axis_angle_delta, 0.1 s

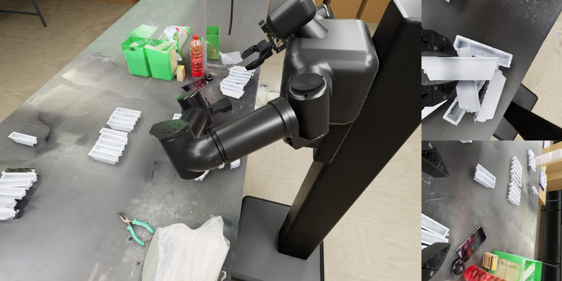R 264 -430 222, 74 33 -58, 39 -92 -2, 103. L 293 -3 83, -18 -25 -95, -62 78 -9, 38. Camera 82 711 893, 20 -65 -73, -96 -29 0

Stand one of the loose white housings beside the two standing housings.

left position: 0.5 0.2 2.8; rotation: -0.42 -0.76 -0.49 3.8; gripper: 3.1
